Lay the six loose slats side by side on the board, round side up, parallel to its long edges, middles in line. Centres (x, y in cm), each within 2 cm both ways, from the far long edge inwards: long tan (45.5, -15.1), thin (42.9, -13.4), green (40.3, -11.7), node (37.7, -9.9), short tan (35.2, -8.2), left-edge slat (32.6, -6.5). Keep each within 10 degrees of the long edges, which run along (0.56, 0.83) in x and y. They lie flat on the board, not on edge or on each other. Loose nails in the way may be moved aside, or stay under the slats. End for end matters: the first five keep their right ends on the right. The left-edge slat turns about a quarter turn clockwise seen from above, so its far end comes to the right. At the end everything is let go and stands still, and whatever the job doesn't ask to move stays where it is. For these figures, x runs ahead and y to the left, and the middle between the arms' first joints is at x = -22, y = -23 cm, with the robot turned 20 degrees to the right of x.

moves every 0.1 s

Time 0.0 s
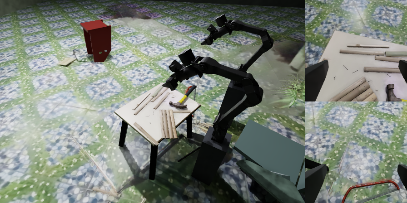C542 R602648583433564538549499587087 L522646449434565538550500587087

L497505502499500499500
L495511504
L490521509498501496500
L485529512496501494500
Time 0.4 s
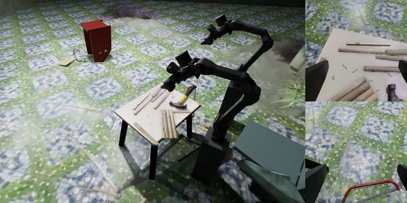C542 R602648583433564538549499587086 L519652451437568537550500586086

L480538516495501492500
L477543519495502492500
L475549521494502491500
L473551522494502491500
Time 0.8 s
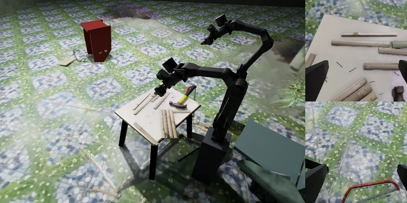C542 R602648583433564538549499587086 L510670459447578532553501585086

L472550523494502491500
L472550523494502490500
L473547522494502491500
L474546521495502491500
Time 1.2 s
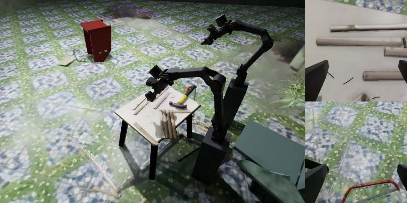C542 R602648583433564538549499587086 L499691468458587526555501584086

L478539518496502492500
L481533516496502493500
L487523511497501496500
L492515507498501497500
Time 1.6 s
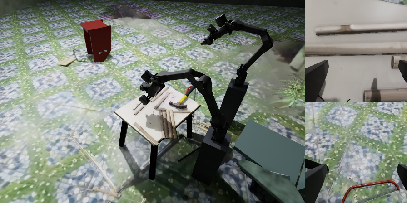C542 R602648583433564538549499587086 L493704473467592523557500582086

L496506503
L498501501
hold
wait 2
L491506511500499501500
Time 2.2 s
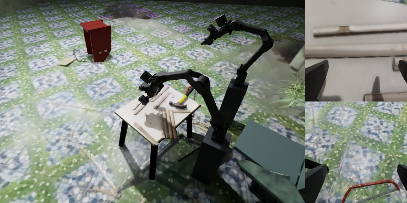C542 R602648583433564538549499587086 L492705474468592522557500582086

L482512523501498501500
L483517522
L487518515
L493515506
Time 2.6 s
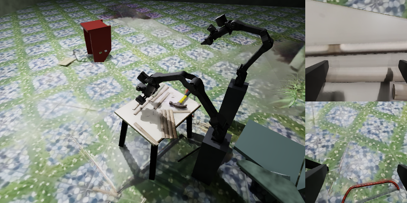C542 R602648583433564538549499587086 L486711481467592523556500583086

L498512502
L500511500
L500512500
L500509500
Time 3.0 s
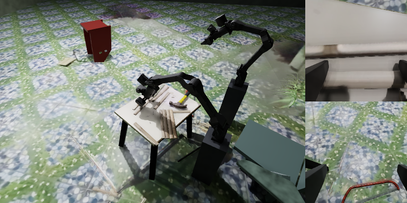C542 R602648583433564538549499587086 L486715482467591523556500583086

L500506500
L503504498500497500500
L505504496499495499500
L508503494500493499500
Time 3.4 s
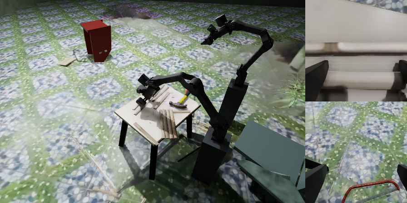C542 R602648583433564538549499587086 L487716481465591522552500585086

L510504491500491499500
L510504493500492499500
L509504494499494499500
L506502496499497499500
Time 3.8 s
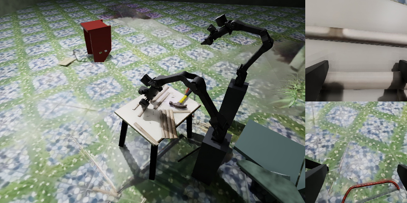C542 R602648583433564538549499587086 L490716479463591518544500590086

L503501497
L500494499
L498487501
L490486509500494502500
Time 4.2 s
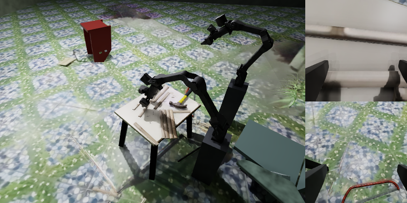C542 R602648583433564538549499587086 L489713479464592517543500590086

L485489516500488504500
L483494519500484505500
L482496519500484506500
L489499511500491504500
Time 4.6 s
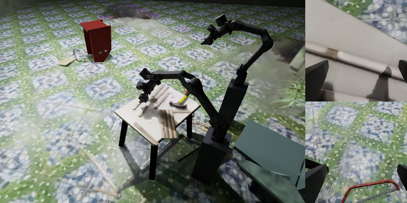C542 R602648583433564538549499587086 L483710486454589508524503597086

L497500503
hold
hold
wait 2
L500505500
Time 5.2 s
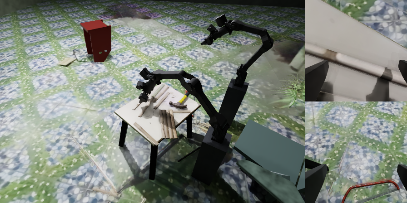C542 R602648583433564538549499587086 L483711486454588508523503597086

L500510500
L499512500
L500513500
L500511501
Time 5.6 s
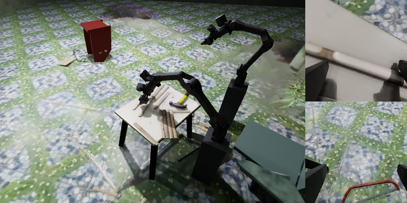C542 R602648583433564538549499587086 L483715486454588508523503597086

L500508501
L500505500499505499500
L501505500499510499500
L497504497499513499500
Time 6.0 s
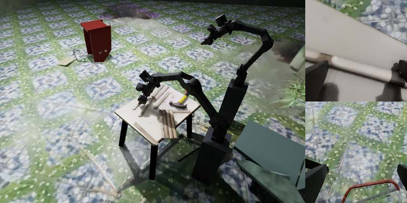C542 R602648583433564538549499587086 L482715487454588512531503595086

L495505494499514499500
L491504491499513500500
L487505487499511500500
L485504486499511500500
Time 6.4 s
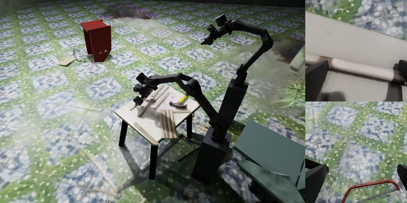C542 R602648583433564538549499587086 L477715483456588520548503588086

L486504487499511499500
L489504488499509499500
L492504491499508499500
L495503494499503499500
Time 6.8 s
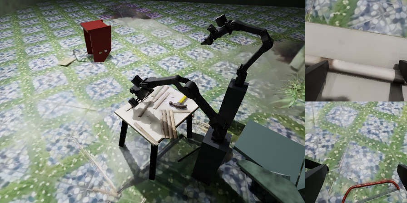C542 R602648583433564538549499587086 L473715480459588525558503581086

L499502499499499499500
L500497501500495499500
L499492501500494499500
L499487501500496500500
